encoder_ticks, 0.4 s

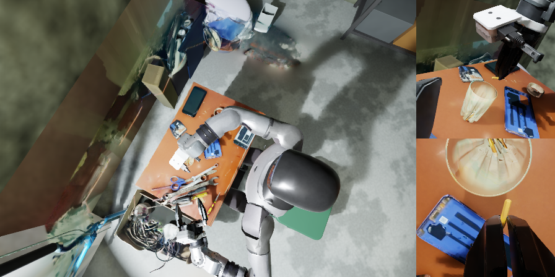R joints -107 -12 86 30 62 77 38, 289 16 103, 0 1 -100, 97 -22 0, 4. L joints 40 61 26 -20 -79 -1 -54, 201 193 191, 65 -76 -1, -71 -62 34, 78. Camera 173 94 933, 9 -19 -98, -90 -44 0
833,1909,3022,2389,2753,2921,2481,4,2507,2742,2346,1821,1152,2041,1435,78

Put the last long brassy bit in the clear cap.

767,2056,3011,2575,2589,2940,2688,0,2507,2742,2346,1821,1152,2041,1435,78
